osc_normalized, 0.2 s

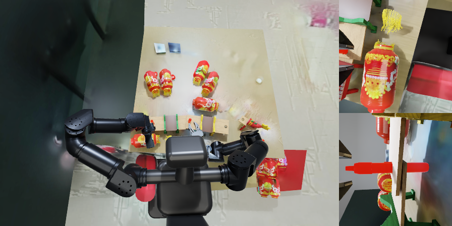R 333 -119 157, 93 25 -26, -26 97 1, 34. L 270 186 240, 0 0 -100, -18 98 0, 25. Camera 32 51 1326, 32 0 -95, -3 -100 -1

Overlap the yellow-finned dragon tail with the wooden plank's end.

[-0.011, 0.002, 0.093, 0.000, 0.000, 0.000, 0.35, 0.000, 0.000, 0.000, 0.000, 0.000, 0.000, 0.52]
